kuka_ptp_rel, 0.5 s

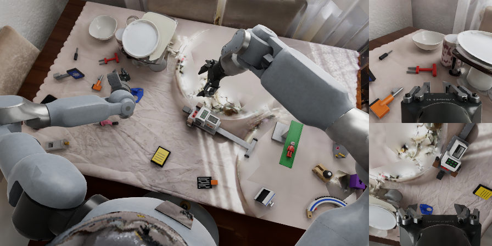R joints 33 78 -76 76 -133 24 56, 495 137 266, -7 44 -89, -92 -39 -12, 81. L joints 45 -23 33 -95 -95 -24 -61, 505 545 57, 62 60 -51, 71 -70 4, 27. Camera 100 -12 1011, 31 16 -94, 46 -89 0

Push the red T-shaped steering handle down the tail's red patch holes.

R: PTP_REL {A1 1.01, A2 -1.70, A3 0.13, A4 8.96, A5 -4.97, A6 3.36, A7 -11.61}
R: GRIP(80.6)
L: GRIP(27.1)
